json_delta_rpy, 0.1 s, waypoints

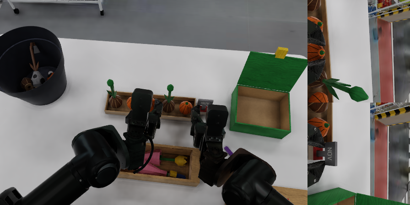R 523 -152 43, 85 0 -53, 0 -100 0, 27. L 526 23 54, 81 -7 -58, -8 -100 0, 28. Camera 151 -25 831, 43 4 -90, 10 -100 0

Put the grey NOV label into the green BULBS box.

{"right": {"position": {"x": 2.4, "y": 1.6, "z": -2.0}, "rotation": {"roll": 0.2, "pitch": 0.2, "yaw": 0.3}, "grip": 0.28}, "left": {"position": {"x": -0.9, "y": -0.6, "z": -5.8}, "rotation": {"roll": 0.3, "pitch": 0.3, "yaw": -0.5}}}
